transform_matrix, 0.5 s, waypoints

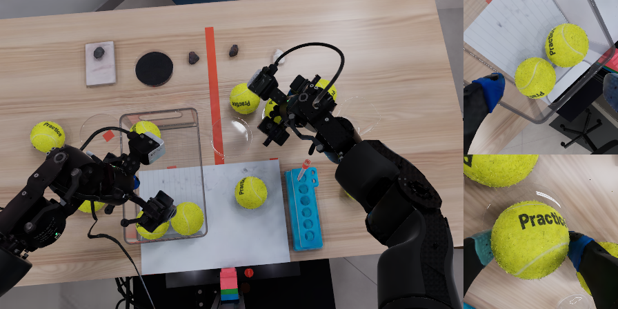R 390 -138 38, 33 10 -94, 71 -68 17, 62. L 221 123 124, -11 -37 -92, -62 -70 35, 91. Camera 128 -10 816, 22 -2 -97, -9 -100 0
right matrix: 0.624 0.710 0.327 0.390 0.723 -0.683 0.104 -0.138 0.297 0.172 -0.939 0.038; gripper: 0.062
left matrix: 0.776 -0.622 -0.108 0.221 -0.612 -0.700 -0.368 0.123 0.153 0.351 -0.924 0.124; gripper: 0.091

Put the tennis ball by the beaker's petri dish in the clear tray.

right matrix: 0.606 0.727 0.322 0.378 0.732 -0.668 0.132 -0.118 0.312 0.156 -0.937 0.054; gripper: 0.048
left matrix: 0.859 -0.504 0.090 0.250 -0.457 -0.834 -0.309 0.176 0.231 0.225 -0.947 0.131; gripper: 0.092
